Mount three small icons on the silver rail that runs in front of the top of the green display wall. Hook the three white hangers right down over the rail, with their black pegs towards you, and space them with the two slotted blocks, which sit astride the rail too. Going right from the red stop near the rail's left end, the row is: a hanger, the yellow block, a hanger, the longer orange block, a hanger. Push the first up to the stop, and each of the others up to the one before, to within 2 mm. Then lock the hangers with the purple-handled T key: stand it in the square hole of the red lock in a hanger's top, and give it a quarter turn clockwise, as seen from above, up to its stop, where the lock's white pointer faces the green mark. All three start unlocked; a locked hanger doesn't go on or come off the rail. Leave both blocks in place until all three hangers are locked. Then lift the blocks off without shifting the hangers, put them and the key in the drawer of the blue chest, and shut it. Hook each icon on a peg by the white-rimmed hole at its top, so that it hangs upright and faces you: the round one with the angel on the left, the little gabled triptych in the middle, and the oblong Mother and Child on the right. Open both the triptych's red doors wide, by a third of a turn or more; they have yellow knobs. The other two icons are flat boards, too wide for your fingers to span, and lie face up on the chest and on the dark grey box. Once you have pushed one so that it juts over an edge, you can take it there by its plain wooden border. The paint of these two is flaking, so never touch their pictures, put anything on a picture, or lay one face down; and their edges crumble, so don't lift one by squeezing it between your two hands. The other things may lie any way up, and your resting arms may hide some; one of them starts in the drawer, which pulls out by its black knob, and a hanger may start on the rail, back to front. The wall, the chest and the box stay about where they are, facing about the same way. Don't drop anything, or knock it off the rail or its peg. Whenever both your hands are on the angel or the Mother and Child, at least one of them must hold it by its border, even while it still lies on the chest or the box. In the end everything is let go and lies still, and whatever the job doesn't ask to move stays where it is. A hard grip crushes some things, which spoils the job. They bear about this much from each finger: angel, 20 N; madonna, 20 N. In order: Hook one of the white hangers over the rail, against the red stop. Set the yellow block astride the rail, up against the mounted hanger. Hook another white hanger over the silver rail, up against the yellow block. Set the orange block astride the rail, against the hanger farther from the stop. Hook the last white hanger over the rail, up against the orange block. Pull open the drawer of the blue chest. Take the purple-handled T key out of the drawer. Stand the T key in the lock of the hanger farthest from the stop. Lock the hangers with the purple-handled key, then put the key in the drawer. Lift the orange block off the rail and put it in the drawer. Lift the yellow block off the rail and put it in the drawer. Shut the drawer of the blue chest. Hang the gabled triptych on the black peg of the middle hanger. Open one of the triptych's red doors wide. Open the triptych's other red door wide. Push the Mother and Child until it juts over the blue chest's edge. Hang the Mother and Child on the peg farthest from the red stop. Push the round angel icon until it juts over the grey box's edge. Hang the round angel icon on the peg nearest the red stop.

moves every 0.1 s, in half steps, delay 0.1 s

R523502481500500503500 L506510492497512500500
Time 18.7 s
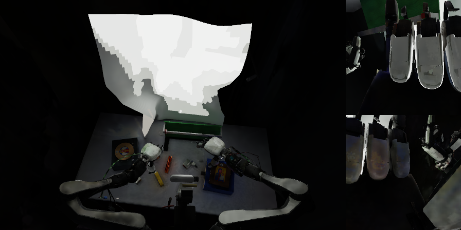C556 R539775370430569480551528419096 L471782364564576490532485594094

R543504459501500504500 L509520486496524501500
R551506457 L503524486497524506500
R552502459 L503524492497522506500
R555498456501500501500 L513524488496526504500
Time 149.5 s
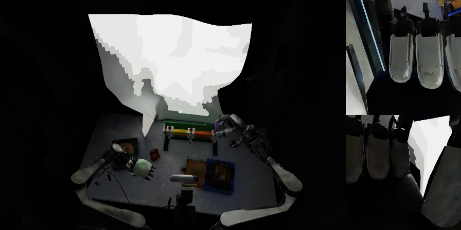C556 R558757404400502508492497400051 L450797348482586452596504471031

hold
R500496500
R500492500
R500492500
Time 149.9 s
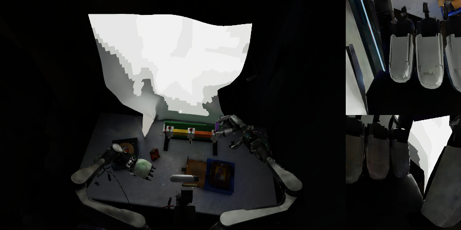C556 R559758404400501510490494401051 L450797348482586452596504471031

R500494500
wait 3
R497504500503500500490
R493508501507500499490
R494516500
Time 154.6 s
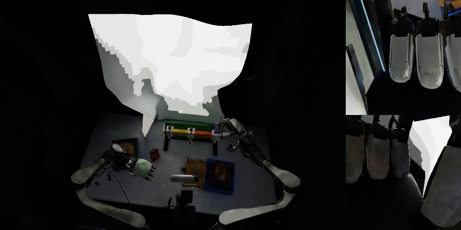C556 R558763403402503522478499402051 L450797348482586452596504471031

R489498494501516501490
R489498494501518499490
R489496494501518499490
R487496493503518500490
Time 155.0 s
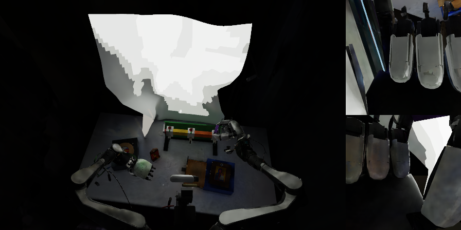C556 R558764403406504535465499406050 L450797348482586452596504471031

R489496494503520500490
R490496496503522500490
R490496496503524500490
R490496496504524502490
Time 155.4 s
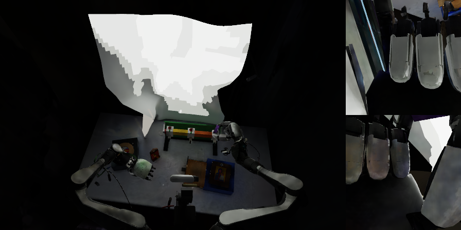C556 R558764402413505550450501413050 L450797348482586452596504471031

R490496496504524502490
R490496496503526500490
R489496497503526500490
R489496497504524502490
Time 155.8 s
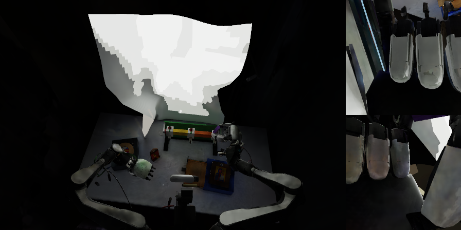C556 R558764402423504563437502423050 L450797348482586452596504471031

R489498497504524502490
R489498497503526500490
R490498498503526500490
R489498500501526501490
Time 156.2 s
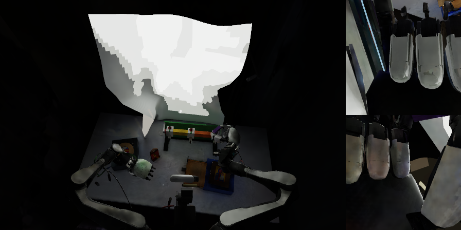C556 R558764402438503578422503438050 L450797348482586452596504471031

R494500500500508500490
R500500500501492499490
R501502499500488500490
hold
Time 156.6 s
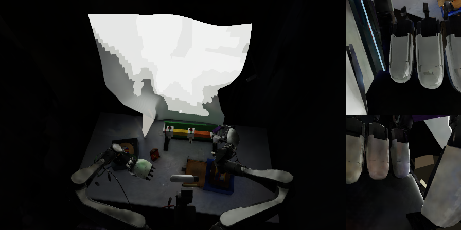C556 R558764402442503581419503442050 L450797348482586452596504471031

hold
hold
hold
R500498500500490500490
R500498500500480500490
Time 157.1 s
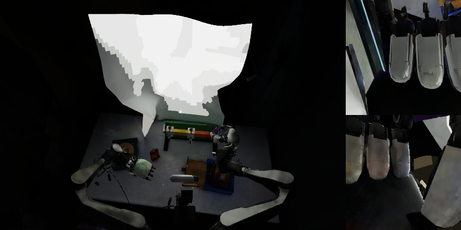C556 R558764402441503580420503441050 L450797348482586452596504471031

R499498501500486500490
R499498501
R493498501
R490498501
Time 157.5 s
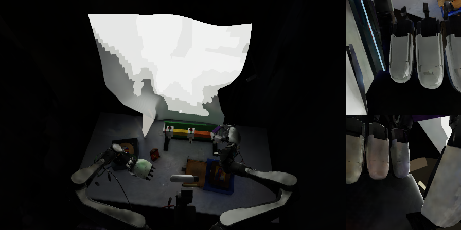C556 R558763402434503575425503434050 L450797348482586452596504471031

R493498501
R493498501
R493500501
R494500500
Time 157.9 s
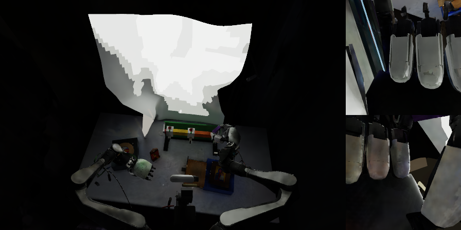C556 R558763402435503576424504435050 L450797348482586452596504471031

R494500500
R494500500
R494500500
R494500500
R494500500
R496498501
R494500500
R496500501
R496500501
R497498500
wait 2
R494498500
R494498500
R492498500
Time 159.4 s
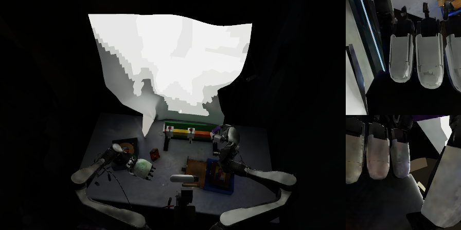C556 R557763402435503576424503435050 L450797348482586452596504471031

R489498500
R489498500
R490498501
R492498500
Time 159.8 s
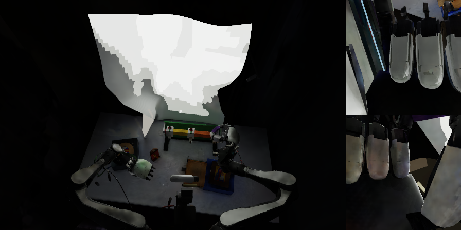C556 R557763402435504576424504435050 L450797348482586452596504471031

R492498500
R492498500
R492498500
R492498500
R493498498
R496500498
R499502499
R501502499
R504504499
R503504500500498500517
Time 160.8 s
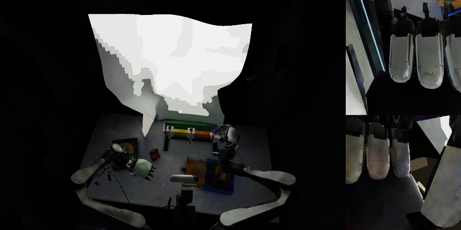C556 R557763402435503576424503435050 L450797348482586452596504471031

R501504499499498499517
R501504499499500499514
R514508498497504497509
R520508498497506497506
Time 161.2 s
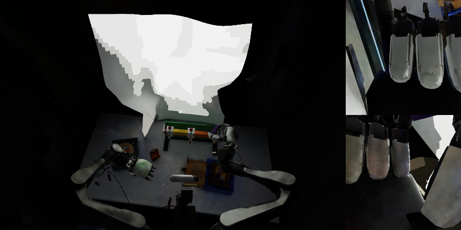C556 R554762402432501574426504432056 L450797348482586452596504471031

R518506499497506497505
R516502499499504499505
R511500500
R508498500
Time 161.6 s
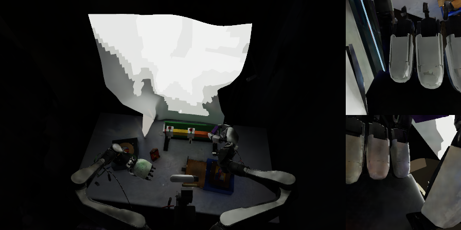C556 R555764402433502574426503433058 L450797348482586452596504471031

R504498502
R504498502
hold
hold
hold
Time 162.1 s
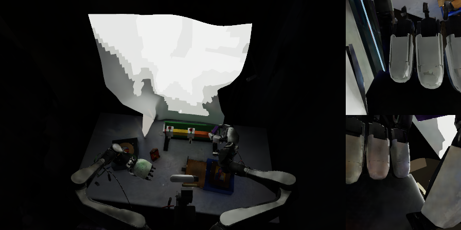C556 R556763402433502575425503433059 L450797348482586452596504471031

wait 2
R500476500
R499452499
R480436505507490499500
R464436509511480497500
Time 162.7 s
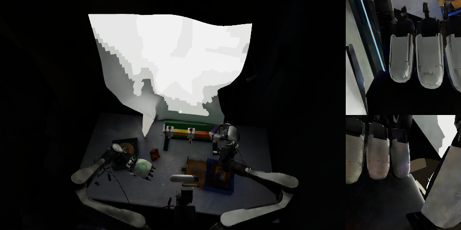C556 R556758402433503574426504433059 L450797348482586452596504471031

R450442512513472493474
R442446511513466490474
R442450511514464486481
R447454509515466483493
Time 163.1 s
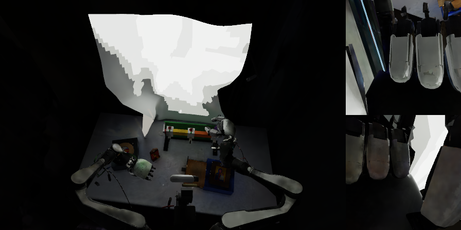C556 R545747403419502559442515420041 L450797348482586452596504471031

R456460509515470481500
R460462508515470481500
R464470506512470478500
R469474505512472475500
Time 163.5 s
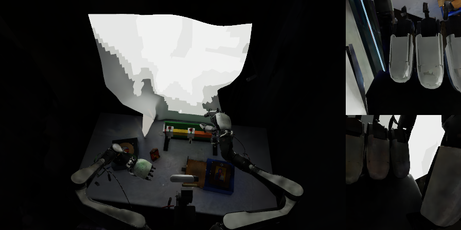C556 R536740404409510541464531412037 L450797348482586452596504471031

R474478505512474475500
R474482505512474472500
R482490504511476471500
R484492504511478471500
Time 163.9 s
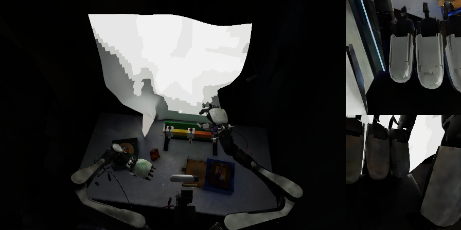C556 R532736405407524527485542411037 L450797348482586452596504471031

R490498504509480469500
R493502504508480468500
R498506504508480465500
R504510504508482465500
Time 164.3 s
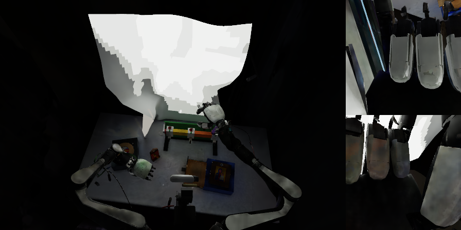C556 R530735405411543516508549413037 L450797348482586452596504471031

R510514504505484465500
R513516505502486465500
R517518503504486463500
R520520503504486463500
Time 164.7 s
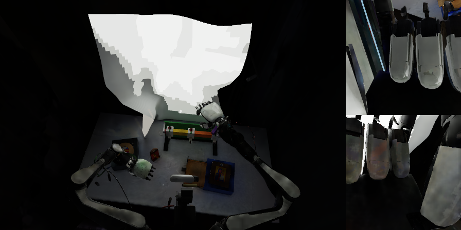C556 R532739406426567509534548419037 L450797348482586452596504471031

R524522502501486463500
R527524499499486465500
R531524498498488463500
R534526498500488462500
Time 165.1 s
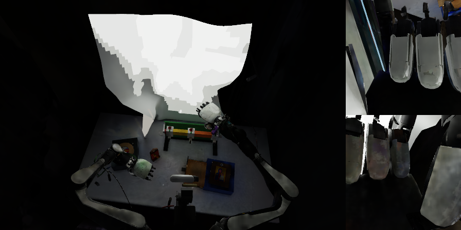C556 R538743406446584504552537423037 L450797348482586452596504471031

R536524494498488463500
R538526491497490462500
R538522491497490465500
R533518491496492470500
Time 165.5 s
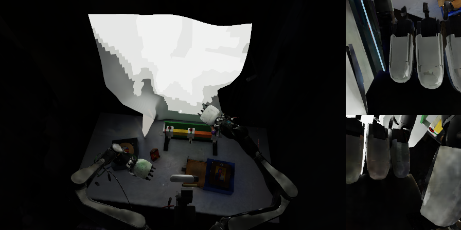C556 R546748405471596501566520428037 L450797348482586452596504471031

R527514494496494476500
R521512493496494482500
R516508493498496486500
R514506495499498487500
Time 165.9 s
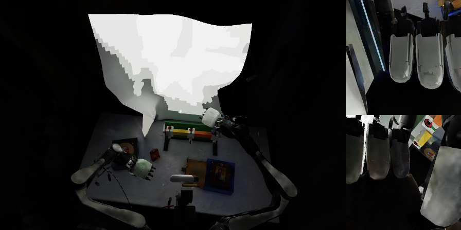C556 R551751404487599498571508430037 L450797348482586452596504471031

R511504495497498489500
R511504495499496490500
R510504496499496490500
R510506496499498490500
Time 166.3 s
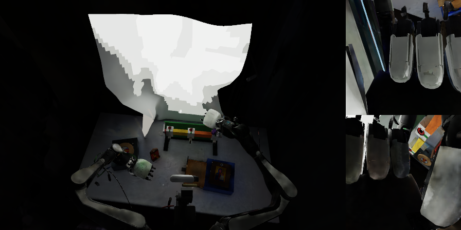C556 R555752403495600497572501431037 L450797348482586452596504471031

R506504497499498493500
hold
hold
hold
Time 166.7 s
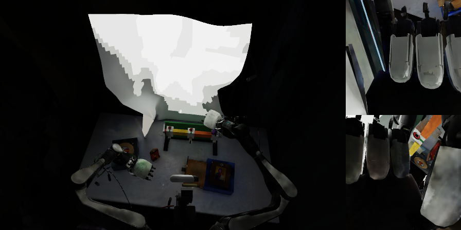C556 R556753403499600496573498431037 L450797348482586452596504471031

hold
R499514499
R499528499501496501500
R503534497
R509522497
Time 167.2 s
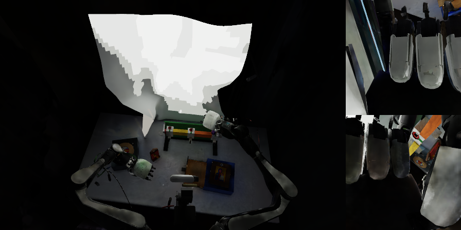C556 R555756403498600497574499433037 L450797348482586452596504471031

R507516499
R501516499500498500500
R501518499
R504518499500498500500
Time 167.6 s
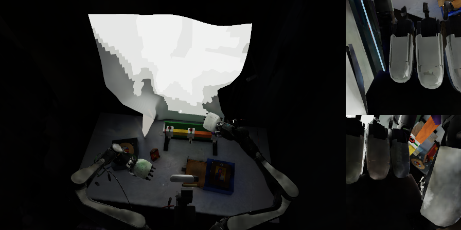C556 R556758403498600497575500434037 L450797348482586452596504471031

R506518500
R507518499
R506514497
R504506499501500499464
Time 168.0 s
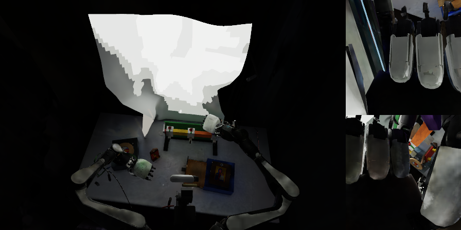C556 R556762403498600497576500435037 L450797348482586452596504471031

R503502500501500499464
R501502499500500500479
R501502499500500500487
R501502499500500500487
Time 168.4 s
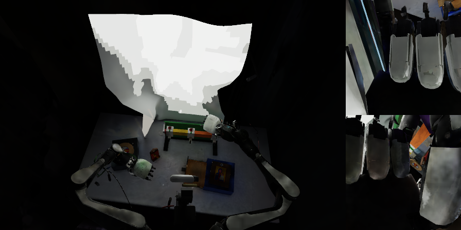C556 R556762403499600498576500435016 L450797348482586452596504471031

R501502499499500499487
hold
hold
hold
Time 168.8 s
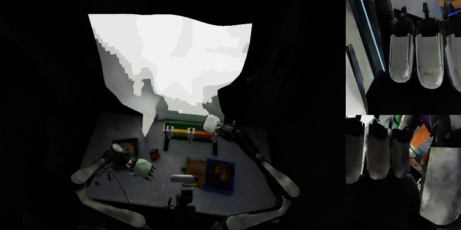C556 R556762403499600498576500435016 L450797348482586452596504471031

hold
R496498501
R490496501
R490496501500504503490
R490496501501508504490
R494496503501512504490
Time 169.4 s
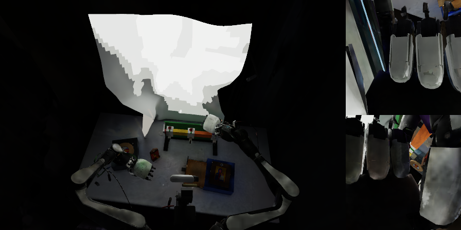C556 R556762403499600497574499433016 L450797348482586452596504471031

R491496503498514504490
R491496503498516504490
R490498501498514504490
R490498501500514506490
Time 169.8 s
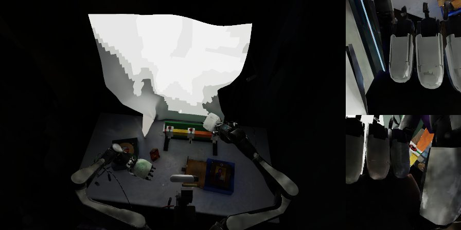C556 R557762403496600496566499425015 L450797348482586452596504471031

R492496500500516506490
R492496500498518507490
R490498501498518507490
R492498500498518504490
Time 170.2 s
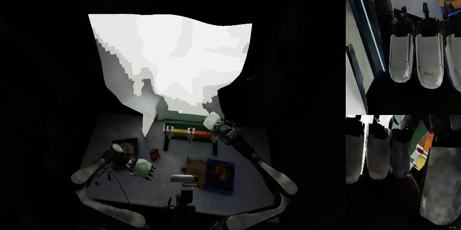C556 R557762403491599495554501416015 L450797348482586452596504471031

R490498498498520504490
R489500500500520503490
R489500497500522500490
R489500497501522499490
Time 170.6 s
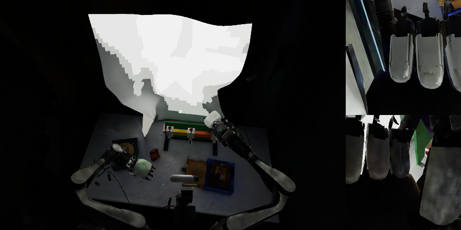C556 R557762403488599496541501409015 L450797348482586452596504471031

R487500498501522499490
R487500498500522500490
R487500498500522500490
R490500498501522501490
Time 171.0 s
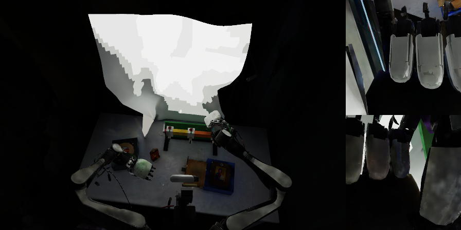C556 R557762403488599499520502402015 L450797348482586452596504471031

R489500500501524501490
R489500500500524500490
R489500500500524500490
R490500501501524501490
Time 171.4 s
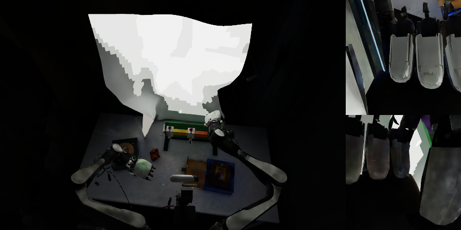C556 R557762403488599502502503400015 L450797348482586452596504471031

R492500500500524500490
R492500500500524500490
R490500501501524501490
R493500501501524501490
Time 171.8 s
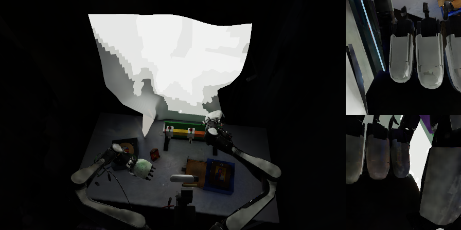C556 R557762403488599506483504401015 L450797348482586452596504471031

R493502501500524500490
R491500503500514500490
R490500501
R491500503
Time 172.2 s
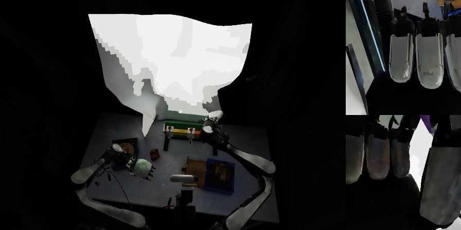C556 R557762403489599508470504405015 L450797348482586452596504471031

R493500501
R491500503
R493500501
R493500501
R493500501
R496500501
R496502501
R496500501
R496500501
R497500500
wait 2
R497500500499506501490
R497500500500512503490
R497500500501516501490
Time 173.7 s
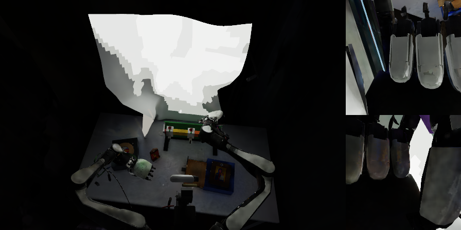C556 R557762403489599508469504405015 L450797348482586452596504471031

R497500500500516500490
R497500500500508500490
hold
hold
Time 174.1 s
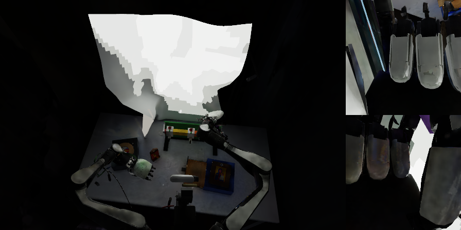C556 R557762403489599509461504408015 L450797348482586452596504471031

hold
hold
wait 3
R499500501500490500490
R500500500500482500490
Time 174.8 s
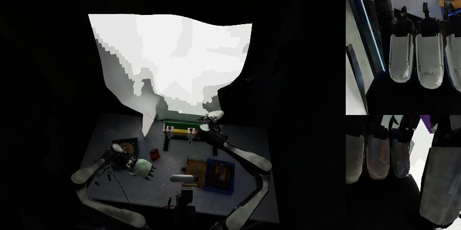C556 R557762403489599509460504408015 L450797348482586452596504471031

R501500499500476500490
R503500500500476500490
R501494499500486500490
R503488497
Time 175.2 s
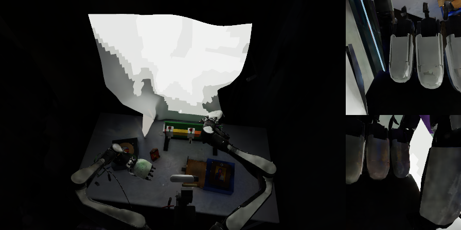C556 R557762403488599507473504404015 L450797348482586452596504471031

R503482497
R501480499
R501480499
R501482499
